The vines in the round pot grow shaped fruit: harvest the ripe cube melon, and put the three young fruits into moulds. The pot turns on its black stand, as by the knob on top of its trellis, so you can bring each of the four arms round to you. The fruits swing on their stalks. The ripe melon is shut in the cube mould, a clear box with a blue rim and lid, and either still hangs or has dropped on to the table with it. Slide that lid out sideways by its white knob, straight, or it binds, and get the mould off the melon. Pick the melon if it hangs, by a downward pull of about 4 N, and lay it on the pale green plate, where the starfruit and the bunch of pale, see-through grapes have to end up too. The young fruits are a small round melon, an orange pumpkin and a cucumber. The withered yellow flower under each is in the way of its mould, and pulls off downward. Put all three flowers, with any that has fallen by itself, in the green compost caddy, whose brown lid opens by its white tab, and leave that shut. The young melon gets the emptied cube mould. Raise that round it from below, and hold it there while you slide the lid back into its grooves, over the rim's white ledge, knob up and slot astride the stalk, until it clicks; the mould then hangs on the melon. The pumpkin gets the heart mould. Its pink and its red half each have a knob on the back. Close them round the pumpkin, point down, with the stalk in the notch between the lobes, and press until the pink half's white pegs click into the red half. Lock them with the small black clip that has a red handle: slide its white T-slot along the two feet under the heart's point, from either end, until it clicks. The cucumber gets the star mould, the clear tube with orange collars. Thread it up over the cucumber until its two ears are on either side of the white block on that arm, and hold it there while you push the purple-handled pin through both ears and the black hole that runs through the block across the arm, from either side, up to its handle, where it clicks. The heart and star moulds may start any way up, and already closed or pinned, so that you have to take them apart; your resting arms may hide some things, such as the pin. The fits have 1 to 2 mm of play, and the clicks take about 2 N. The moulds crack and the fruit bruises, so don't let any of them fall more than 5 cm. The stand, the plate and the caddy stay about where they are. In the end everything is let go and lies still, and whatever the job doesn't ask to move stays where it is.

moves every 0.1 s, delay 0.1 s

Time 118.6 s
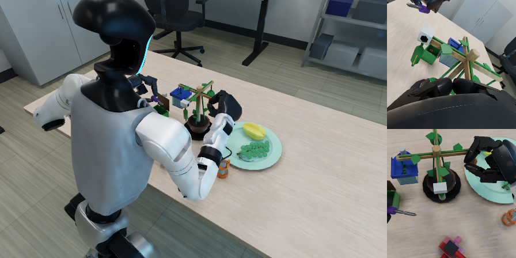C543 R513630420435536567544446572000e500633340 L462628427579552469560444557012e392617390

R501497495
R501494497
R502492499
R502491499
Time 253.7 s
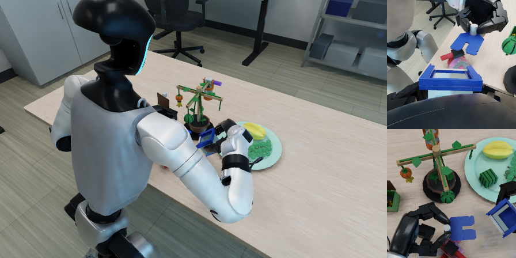C543 R509639383415551513520509598047e517615316 L480639401580497440560500580012e404629380

R491493497509512518490
R492496497510513517490
R494500499511513516490
R496504500510514515490
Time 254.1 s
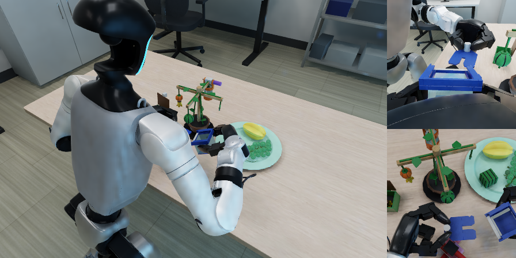C543 R506637383410530531533504594047e509619311 L480639401580497440560500580012e404629380

R496510502510515514490
R496515502510515513490
R493517501509515512490
R492517499507513511490
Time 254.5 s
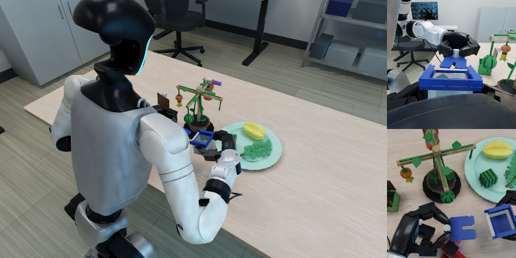C543 R506641384414510550551499586047e500624309 L480639401580497440560500580012e404629380

R492514498505510508490
R491508500504506505490
R489504502503503503490
R488501503502502503490
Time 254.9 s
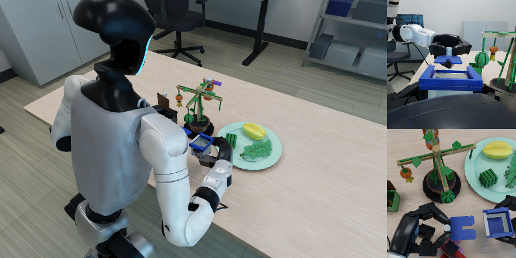C543 R504645385421500561561498579047e493627310 L480639401580497440560500580012e404629380

R488501502501501503490
R487501502501501503490
R487500502501501503490
R489500500
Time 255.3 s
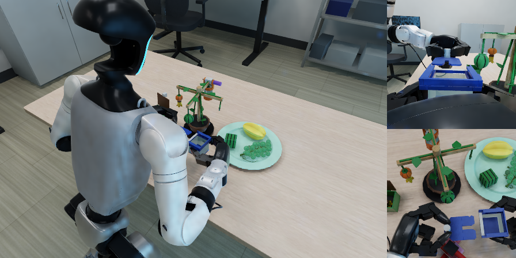C543 R502645387423498563563497577047e491628310 L480639401580497440560500580012e404629380

R492500498
R493500497
R494500498
R494500498
R494500498
R494500498
R494500498
R495500498
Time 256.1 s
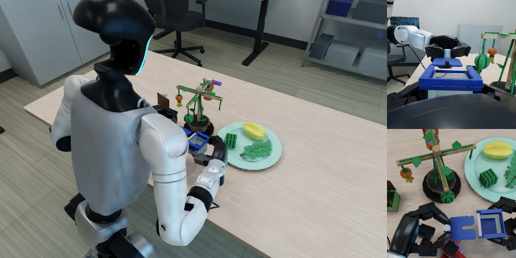C543 R501645387423497564564498577047e490628310 L480639401580497440560500580012e404629380

R496499499
R498499499
hold
hold
